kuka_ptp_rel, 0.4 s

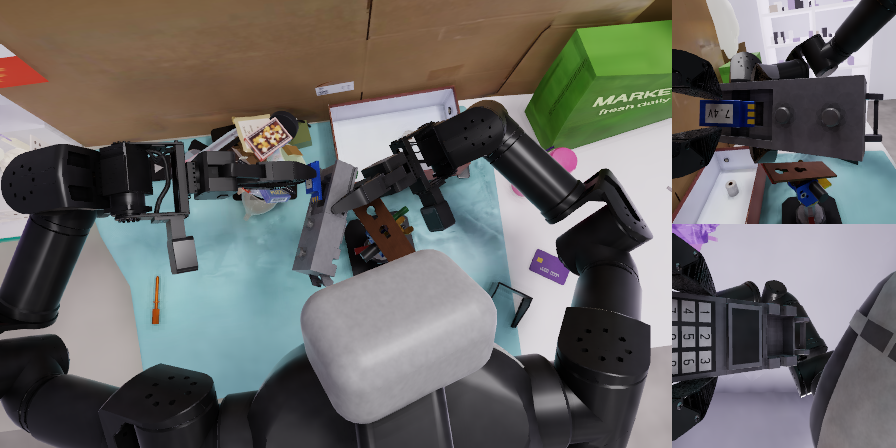R joints -42 -33 49 -90 78 -69 -54, 275 49 377, -43 83 36, -10 -44 89, 72. L joints -32 62 -23 -115 -6 -55 -48, 333 68 394, 2 -89 -45, 9 45 -89, 28. Camera 139 44 1116, 16 -2 -99, -12 -99 0

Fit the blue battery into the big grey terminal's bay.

R: GRIP(31.3)
L: PTP_REL {A1 -0.39, A2 -0.51, A3 -0.60, A4 0.24, A5 0.02, A6 -0.13, A7 -0.37}
L: GRIP(0.0)
